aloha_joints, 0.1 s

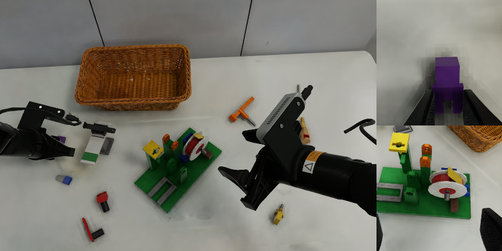R joints 37 56 -29 40 17 -51, 220 -91 212, 54 60 -59, 77 -63 5, 75. L joints 10 109 -47 -42 15 63, 367 317 18, 38 -12 -92, -29 -96 0, 21. Camera -1 15 684, 52 -4 -85, -9 -100 0
[0.169, 1.907, -0.823, -0.725, 0.254, 1.099, 0.21, 0.645, 0.984, -0.506, 0.694, 0.296, -0.886, 0.76]

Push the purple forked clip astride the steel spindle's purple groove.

[0.171, 1.879, -0.829, -0.651, 0.281, 1.026, 0.00, 0.620, 1.023, -0.532, 0.786, 0.340, -1.034, 0.61]
